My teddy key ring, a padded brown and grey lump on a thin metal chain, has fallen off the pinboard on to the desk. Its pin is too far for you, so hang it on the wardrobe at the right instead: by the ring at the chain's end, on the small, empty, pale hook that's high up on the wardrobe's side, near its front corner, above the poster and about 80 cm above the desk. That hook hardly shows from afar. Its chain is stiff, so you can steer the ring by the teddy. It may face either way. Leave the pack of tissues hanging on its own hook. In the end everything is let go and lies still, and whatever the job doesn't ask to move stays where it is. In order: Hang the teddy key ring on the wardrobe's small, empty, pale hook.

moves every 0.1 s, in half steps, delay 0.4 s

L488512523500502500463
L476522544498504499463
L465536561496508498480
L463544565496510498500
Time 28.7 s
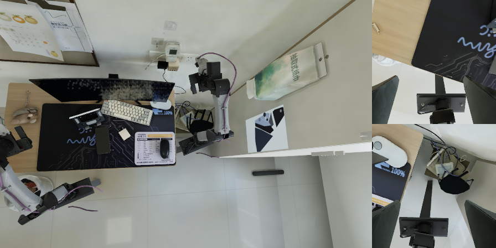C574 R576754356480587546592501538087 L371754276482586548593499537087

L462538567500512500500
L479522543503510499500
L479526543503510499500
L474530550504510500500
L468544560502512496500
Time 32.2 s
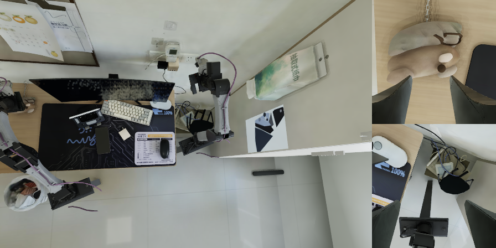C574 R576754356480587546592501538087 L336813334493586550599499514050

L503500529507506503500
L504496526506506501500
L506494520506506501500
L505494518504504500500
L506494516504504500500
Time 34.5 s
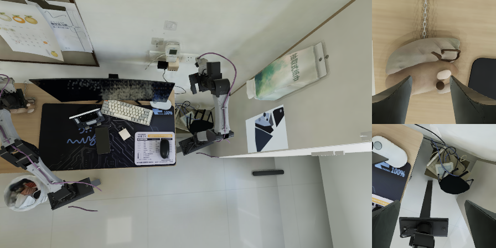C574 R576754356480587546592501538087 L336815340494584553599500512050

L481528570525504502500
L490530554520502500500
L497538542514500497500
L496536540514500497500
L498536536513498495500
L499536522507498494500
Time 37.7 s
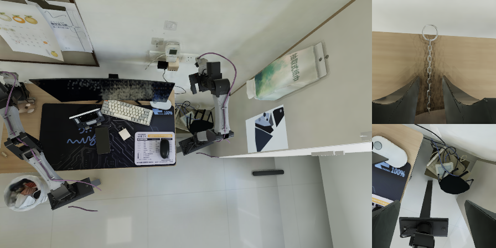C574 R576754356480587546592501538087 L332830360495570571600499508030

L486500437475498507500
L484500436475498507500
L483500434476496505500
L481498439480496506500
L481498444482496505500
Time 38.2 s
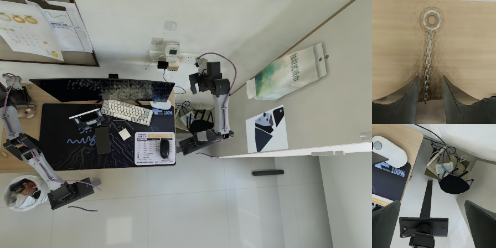C574 R576754356480587546592501538087 L336831350499582557600497506030

L481498444482496505500
L480498446483496504500
L480496446483496504500
L480496446483496504500
L479496447483496504500
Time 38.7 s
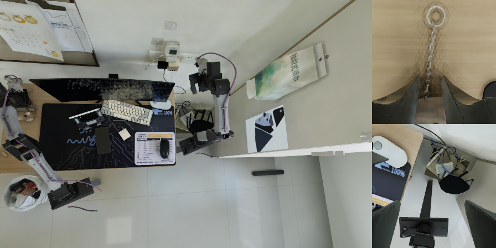C574 R576754356480587546592501538087 L337831345499586551600498505030

L479496454485496504500
L478496460489496504500
L478496464491494505500
L478496464491494505500
L479498463489494504500
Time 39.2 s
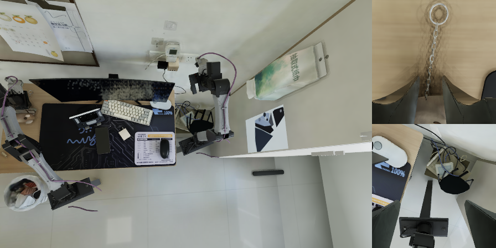C574 R576754356480587546592501538087 L337831341500589546600497505030

L478496464490496502500
L478496464490496502500
L477496468491496505500
L476496470493496506500
L478496471493496506500
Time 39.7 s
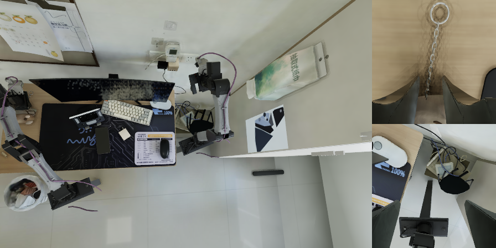C574 R576754356480587546592501538087 L337831340500589545600498505030

L485498478495504502470
L492498488497514501470
L496498494498516499487
L496498505502516501500
L494498504502512501500
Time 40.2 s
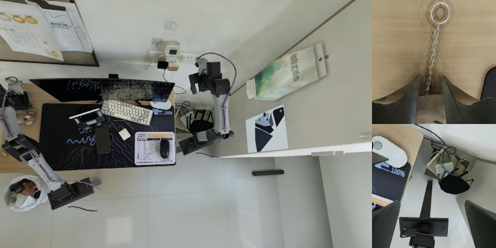C574 R576754356480587546592501538087 L337831340500590544600498505022

L496498500502508501500
L496484489502506501499
L495470481504504502499
L498438464506504501499
L501406448509502500499
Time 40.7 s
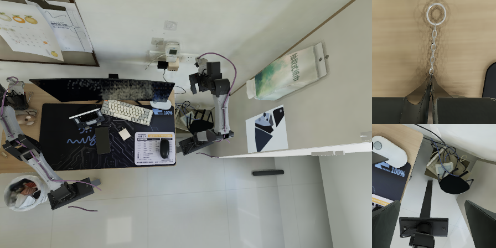C574 R576754356480587546592501538087 L337831340503590543600497499002

L495362456521496496499
L485320474534490497499
L485346489530492500499
L497348486530492496500
L511354481530490491500
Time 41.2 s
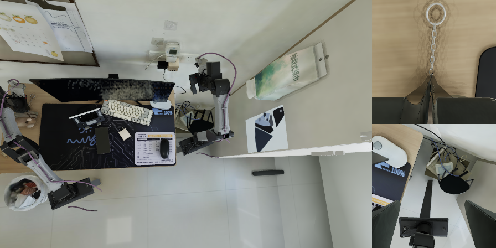C574 R576754356480587546592501538087 L340827334507590543600494498001

L513358475529490489500
L512356472528490490500
L508390477521492496500
L509430480512496497500
L506462481505498498500
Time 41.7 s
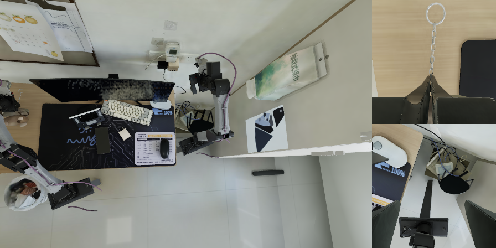C574 R576754356480587546592501538087 L339803334506580559600491502001

L502472481
L502474481
L500474480
L500474480
L499472482
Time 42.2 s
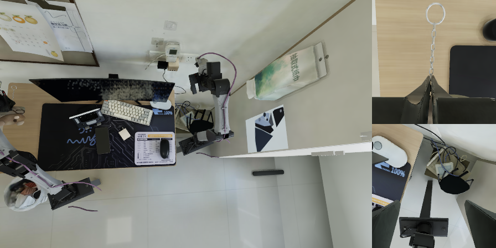C574 R576754356480587546592501538087 L340792333506575566599488504001

L499472482
L499470482
L499470482
L499472482
L499470482
L499470482
L499470482
L499472482
L499470482
L498470484
L498468484
L497468486
L497468486
L497468486
L497468486
L497468486
L497468486
R488494482502502510493 L505440483511496500500
R476486464503502519493 L510412478517494496500
R464476443503502528500 L518388477523494497500
R453464432507502534500 L525384478524494495500
R447464425507502538500 L530392480525494493500
R457474444504502532500 L523424486518496493500
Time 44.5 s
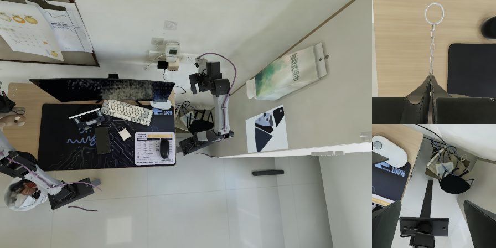C574 R575755355479587545593503537081 L340789332507574567599487505001

R457478442500500530500 L524430484517496492500
R454480441499498532500 L527430483517496492500
R451476431499498537500 L532416481519496491500
R462474442500500530500 L527424483518496495500
R463474440500498530500 L531420483519498495500
